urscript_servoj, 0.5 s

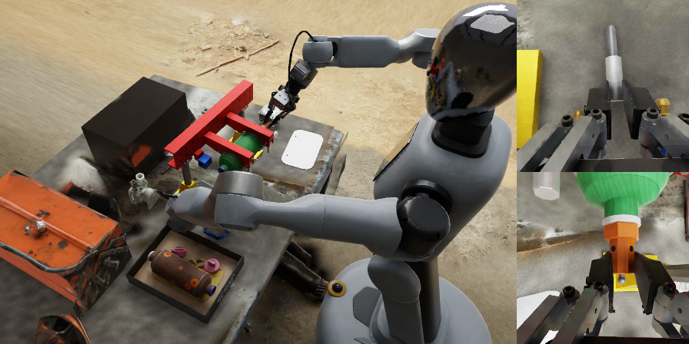R joints 4 28 -37 99 19 -25 -57, 539 -173 204, 32 48 -81, 94 -7 33, 20. L joints 145 67 -58 -66 -76 -18 41, 540 111 12, -3 -57 -82, -100 7 0, 14. Camera 40 778 1189, 32 -58 -75, -87 -49 1
servoj([0.0738, 0.4825, -0.6374, 1.7263, 0.3319, -0.4288, -0.9966]) # right
rq_move(204) # right
servoj([2.5328, 1.1740, -1.0156, -1.1438, -1.3201, -0.3161, 0.7218]) # left
rq_move(219) # left

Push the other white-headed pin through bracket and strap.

servoj([0.0719, 0.4853, -0.6418, 1.7243, 0.3283, -0.4327, -0.9973]) # right
rq_move(255) # right
servoj([2.4531, 1.1515, -1.0144, -1.2096, -1.3262, -0.2850, 0.7415]) # left
rq_move(255) # left
